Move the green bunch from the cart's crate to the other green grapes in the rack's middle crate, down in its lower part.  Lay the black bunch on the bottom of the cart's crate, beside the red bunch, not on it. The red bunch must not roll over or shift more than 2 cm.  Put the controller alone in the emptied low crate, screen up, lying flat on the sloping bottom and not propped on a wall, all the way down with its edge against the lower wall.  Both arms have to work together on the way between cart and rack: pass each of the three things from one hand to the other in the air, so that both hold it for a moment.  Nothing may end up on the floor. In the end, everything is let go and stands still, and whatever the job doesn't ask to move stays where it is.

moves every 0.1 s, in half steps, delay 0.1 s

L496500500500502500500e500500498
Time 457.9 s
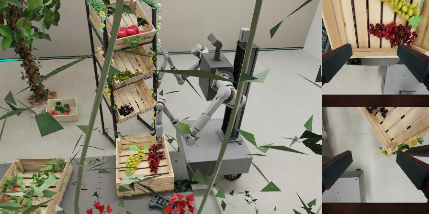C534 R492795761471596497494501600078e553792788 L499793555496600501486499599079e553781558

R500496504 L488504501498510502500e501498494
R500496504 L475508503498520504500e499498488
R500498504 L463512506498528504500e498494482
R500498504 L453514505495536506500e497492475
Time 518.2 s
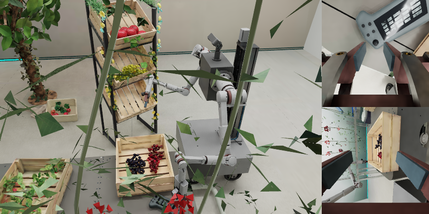C534 R469789673484533407496594534077e561796740 L533837477499600499447500585034e609781512

L500516500
L500516502
L500514500
L500512500
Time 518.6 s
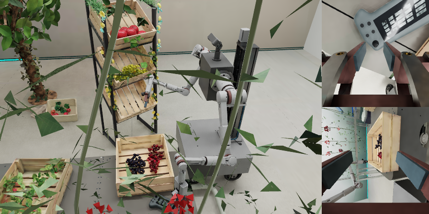C534 R469789673484533407496594534077e561796740 L532840477499600499447500585034e610782513

L500512500
L502512500
L500510500
L500508500
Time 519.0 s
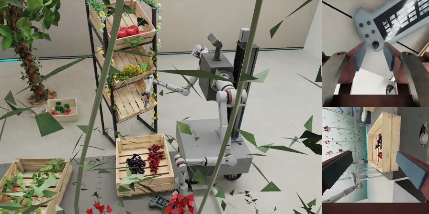C534 R469789673484533407496594534077e561796740 L532842477499600499447500585034e610782513

L500506500
L500506500
L500506500
L500506500
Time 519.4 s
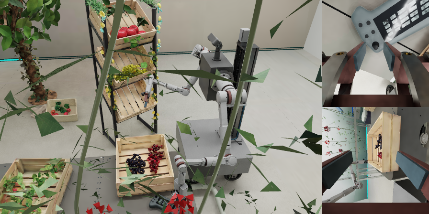C534 R469789673484533407496594534077e561796740 L532844477499600499447500585034e610782514

L500506500
L500506502
L500504500
L500504500
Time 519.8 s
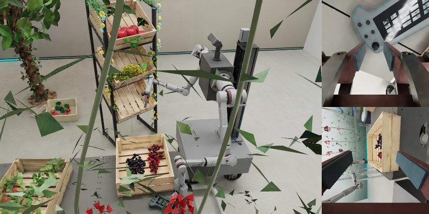C534 R469789673484533407496594534077e561796740 L532845477499600499447500585034e610783514

L500506500
L500506500
L500504500
L500504500
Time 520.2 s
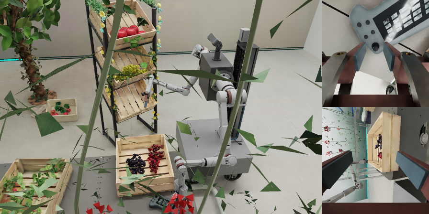C534 R469789673484533407496594534077e561796740 L532846477499600499447500585034e610783514

L500504500
L502504500
hold
hold
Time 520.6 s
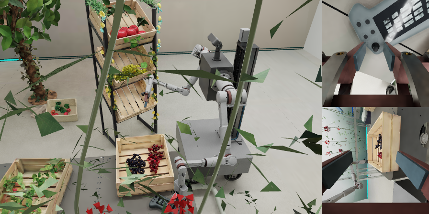C534 R469789673484533407496594534077e561796740 L532846477499600499447500585034e610783514

hold
hold
L500500500500500500465
L500500500500500500465
L498500500500500500477
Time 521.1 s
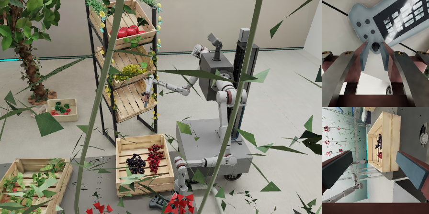C534 R469789673484533407496594534077e561796740 L532846477499600499447500585009e611783514

L500500500500500500491
L500500500500500500491
L500500500500500500491
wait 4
L511498495500504500491
L521496490500506500491
L527496489500506498491
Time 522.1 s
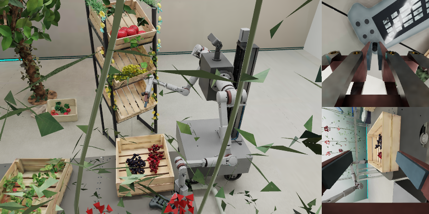C534 R469789673484533407496594534077e561796740 L534846477498600499450500586010e612783514

L527496489500506498490
L523496490
L525496493
L527496495
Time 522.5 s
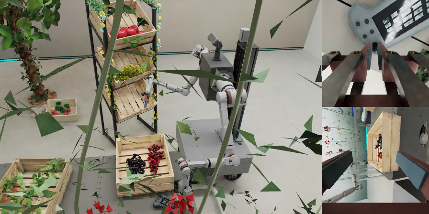C534 R469789673484533407496594534077e561796740 L540846475500600500451500587010e616782514

L527498495
L528498497
L528498497
L528498497
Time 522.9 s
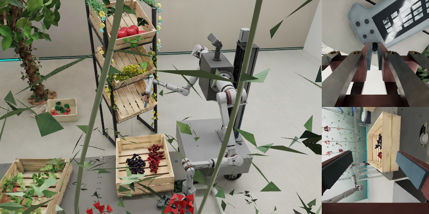C534 R469789673484533407496594534077e561796740 L546846474500600500451500587010e621783514

L528498497
L525498497502498500490
L524498503502494500490
L525498509500490500491
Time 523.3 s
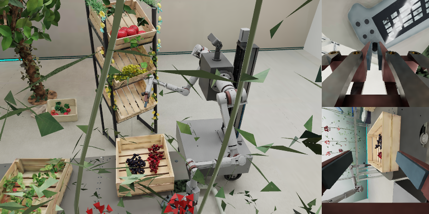C534 R469789673484533407496594534077e561796740 L551845474500600501450499586010e625783516

L525500513500488500490
L525502511500488500491
L527500511500490500490
L527500513500490500490
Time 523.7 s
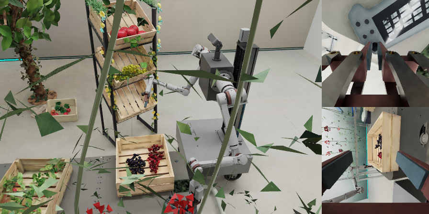C534 R469789673484533407496594534077e561796740 L557846477500600501443499582010e629785519

L519500510500492500491
L517500514500488500490
L518500518500484500491
L518500520500486500491
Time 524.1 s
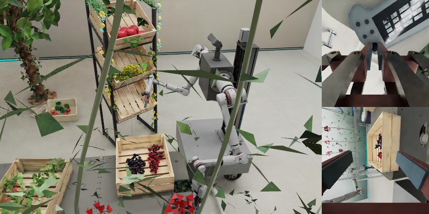C534 R469789673484533407496594534077e561796740 L561845480500600501435499576010e632787523

L518500520500486500490
L518500520500486500490
L514500520500486500491
L512500519500486500490
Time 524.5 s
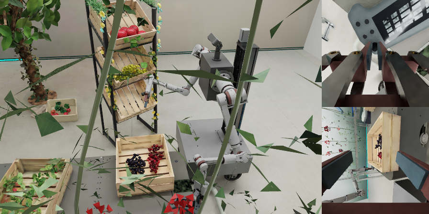C534 R469789673484533407496594534077e561796740 L564845484500600501428500569010e634790528

L512500519500488502491e498518532
L510502519500488502490e496518534
L508500517500488500491
L506500515500492500491
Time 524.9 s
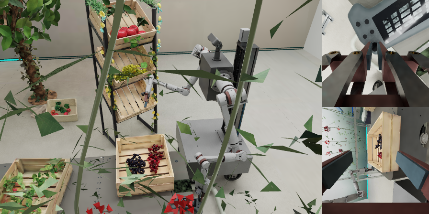C534 R469789673484533407496594534077e561796740 L567846488500600500422500562010e634793534

L505500511500494500490
L505500511500494500490
L505500511500492500490
L505502511500494500490e491512523
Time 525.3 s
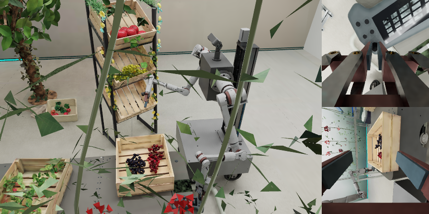C534 R469789673484533407496594534077e561796740 L568846490500600500419500558010e634794537

L505500509500494500491e489512523
L503500508500494500490
L503500508500496500490
L503500508500496500490
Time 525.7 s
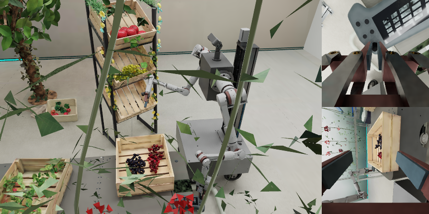C534 R469789673484533407496594534077e561796740 L569846492500600500416500555010e633796540

L503500506500496500491
L502500504500496500490e490508517
L502500504e488510519
L499500506502496502490
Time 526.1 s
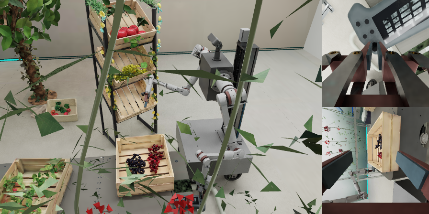C534 R469789673484533407496594534077e561796740 L569846492500600500415500553010e632797542

L502500504
L502500504500496500490
L502500504
L502500504
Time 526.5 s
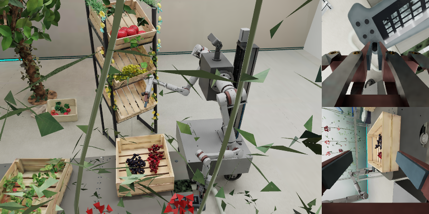C534 R469789672484533407496594534077e561796740 L570846493500600500414500551010e631798545

L504500504500496500490e488508519
L502500504e484510520
L499500506
L501500506500498500490
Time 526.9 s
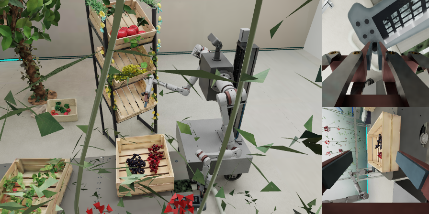C534 R469789672484533407496594534077e561796740 L570846494500600500413500549010e630799547

hold
hold
Le493504509
Le493504509
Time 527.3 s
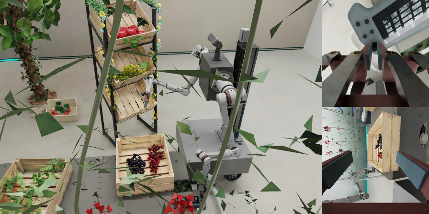C534 R469789672484533407496594534077e561796740 L571846495500600500412500548010e630799548

hold
hold
hold
L500500500500500500540
L500500500500500500540
